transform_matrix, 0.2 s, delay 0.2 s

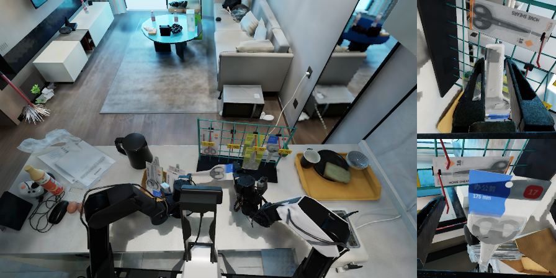R 375 -120 285, 88 17 -45, -42 -18 -89, 101. L 366 73 259, 90 -12 -42, 44 9 90, 19. Camera -43 -19 1051, 62 2 -79, 6 -100 1
right matrix: 0.234 -0.419 0.877 0.375 -0.968 -0.183 0.171 -0.120 0.089 -0.889 -0.448 0.285; gripper: 0.101
left matrix: 0.068 0.436 0.897 0.366 0.989 0.090 -0.119 0.073 -0.133 0.896 -0.425 0.259; gripper: 0.019

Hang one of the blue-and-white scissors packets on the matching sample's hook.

right matrix: 0.229 -0.426 0.875 0.377 -0.973 -0.138 0.187 -0.114 0.041 -0.894 -0.446 0.285
left matrix: 0.051 0.434 0.900 0.367 0.986 0.123 -0.115 0.060 -0.161 0.893 -0.421 0.260; gripper: 0.000
